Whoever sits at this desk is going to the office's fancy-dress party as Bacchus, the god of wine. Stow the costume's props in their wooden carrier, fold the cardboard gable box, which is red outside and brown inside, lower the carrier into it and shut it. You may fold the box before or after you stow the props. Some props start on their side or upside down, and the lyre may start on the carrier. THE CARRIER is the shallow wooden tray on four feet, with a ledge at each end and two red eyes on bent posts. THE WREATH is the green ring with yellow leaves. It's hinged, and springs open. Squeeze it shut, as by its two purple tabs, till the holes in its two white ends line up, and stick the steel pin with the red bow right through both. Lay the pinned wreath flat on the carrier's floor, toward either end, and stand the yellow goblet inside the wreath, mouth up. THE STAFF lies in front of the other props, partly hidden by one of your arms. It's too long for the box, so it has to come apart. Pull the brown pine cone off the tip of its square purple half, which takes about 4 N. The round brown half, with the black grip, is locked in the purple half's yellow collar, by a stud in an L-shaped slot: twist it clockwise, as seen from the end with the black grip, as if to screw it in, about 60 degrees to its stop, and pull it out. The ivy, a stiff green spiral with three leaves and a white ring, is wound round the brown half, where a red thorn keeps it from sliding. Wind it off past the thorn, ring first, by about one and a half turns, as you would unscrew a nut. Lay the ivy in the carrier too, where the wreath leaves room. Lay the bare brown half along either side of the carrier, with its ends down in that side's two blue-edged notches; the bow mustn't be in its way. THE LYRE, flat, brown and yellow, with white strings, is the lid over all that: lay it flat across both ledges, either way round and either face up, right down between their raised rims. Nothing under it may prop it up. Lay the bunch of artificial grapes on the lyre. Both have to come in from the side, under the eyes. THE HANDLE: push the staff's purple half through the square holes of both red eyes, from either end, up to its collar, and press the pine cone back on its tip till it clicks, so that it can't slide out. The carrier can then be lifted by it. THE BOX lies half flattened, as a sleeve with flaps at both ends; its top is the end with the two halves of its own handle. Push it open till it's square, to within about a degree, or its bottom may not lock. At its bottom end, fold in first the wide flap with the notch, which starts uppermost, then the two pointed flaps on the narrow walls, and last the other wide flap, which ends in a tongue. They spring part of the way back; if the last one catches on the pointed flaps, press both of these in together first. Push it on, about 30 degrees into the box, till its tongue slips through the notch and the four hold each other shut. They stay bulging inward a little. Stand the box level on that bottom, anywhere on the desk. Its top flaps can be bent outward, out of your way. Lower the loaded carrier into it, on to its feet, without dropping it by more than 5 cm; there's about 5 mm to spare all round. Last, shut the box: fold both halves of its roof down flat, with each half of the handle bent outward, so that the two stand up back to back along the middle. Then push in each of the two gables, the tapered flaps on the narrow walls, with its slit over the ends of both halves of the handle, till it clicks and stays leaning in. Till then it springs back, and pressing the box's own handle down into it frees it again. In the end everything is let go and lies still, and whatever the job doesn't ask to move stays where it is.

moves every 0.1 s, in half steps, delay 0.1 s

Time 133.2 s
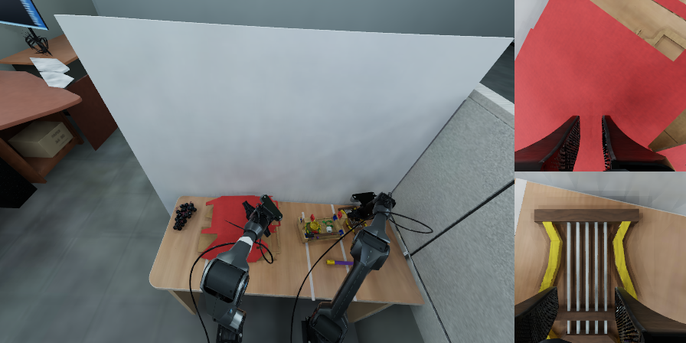C547 R624727386495596526599501515048 L493704369488589545564541435021

R498504500 L445490522503488490500
R498504500 L438488526503486490500
R496502500 L422486529505484488500
R498502500 L444488526505488490500
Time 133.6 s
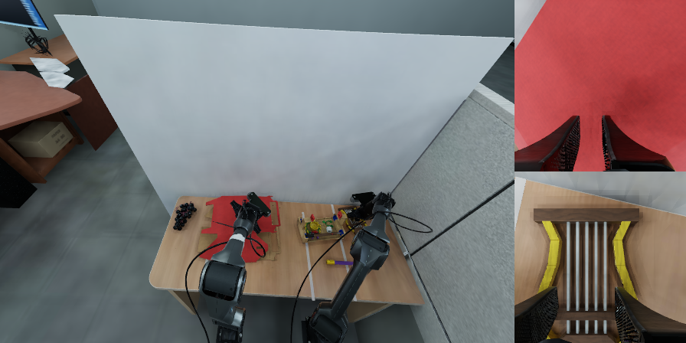C547 R624727386495596526599501516048 L482704371488590542572537441021

L443492524505488490500
L436492526503488490500
L420492529503484488500
L439492524505488492500
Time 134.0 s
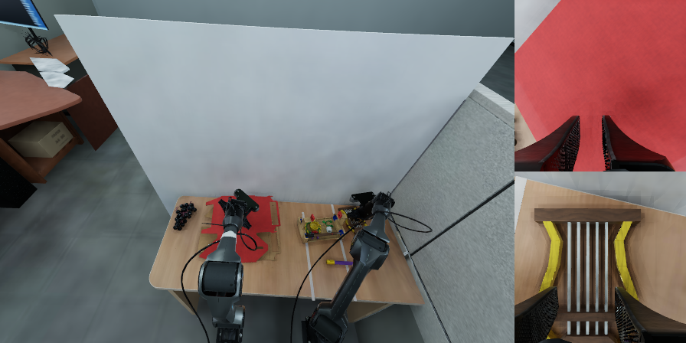C547 R624727386495597526599501516048 L472703373490591541579532447021

L439494520503488492500
L431496519503488490500
L415494522503484488500
L435494516503488492500
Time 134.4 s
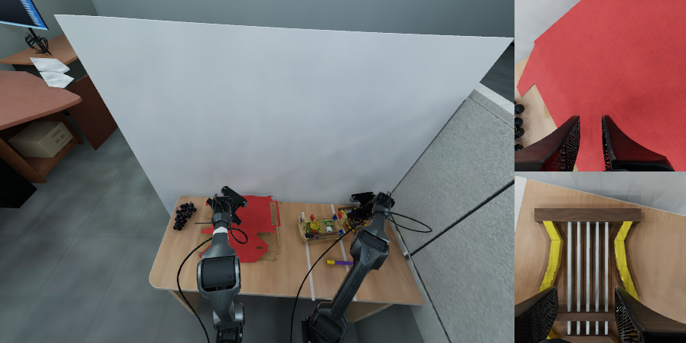C547 R624727386495597526599501516048 L461703375492591540585527454021

L437494516503488490500
L429496517503488488500
L415494520505486486500
L435494514503490490500
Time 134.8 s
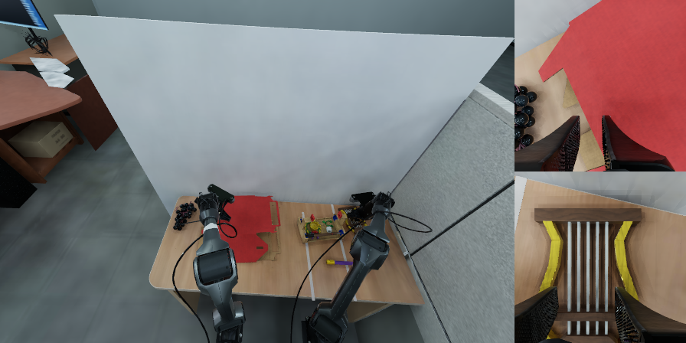C547 R624727386495597526599501516048 L450703377495592540590521462021

L435494514505490490500
L429496515505490488500
L415496518507488485500
L435496512505490490500
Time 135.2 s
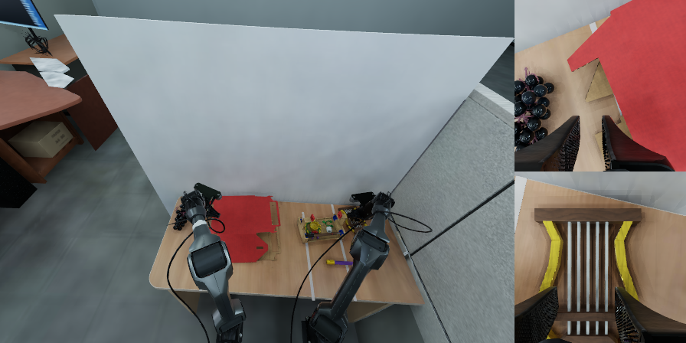C547 R624727386495597526599501516048 L439703379500591541594515468021

L435496510505492490500
L426498509507490487500
L419498511507490485500
L432498507507490489500
